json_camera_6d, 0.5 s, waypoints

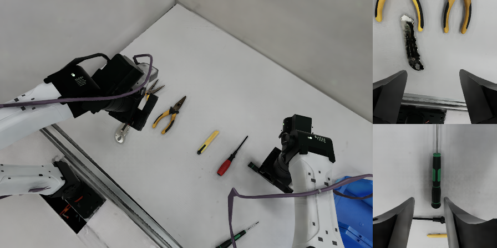R 243 134 714, 15 44 88, -65 72 -25, 44. L -153 -25 680, 21 1 98, 86 48 -19, 78. Camera 759, -1 -37 -93
{"right": {"position": [0.243, 0.134, 0.714], "rotation": [0.747, 0.536, -0.393, -0.648, 0.718, -0.253], "gripper": 0.044}, "left": {"position": [-0.153, -0.025, 0.680], "rotation": [0.469, -0.879, -0.093, 0.858, 0.478, -0.187], "gripper": 0.078}}

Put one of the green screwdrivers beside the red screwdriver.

{"right": {"position": [0.238, 0.152, 0.747], "rotation": [0.748, 0.530, -0.398, -0.651, 0.703, -0.286], "gripper": 0.043}, "left": {"position": [-0.153, -0.025, 0.680], "rotation": [0.469, -0.878, -0.092, 0.858, 0.478, -0.187], "gripper": 0.078}}
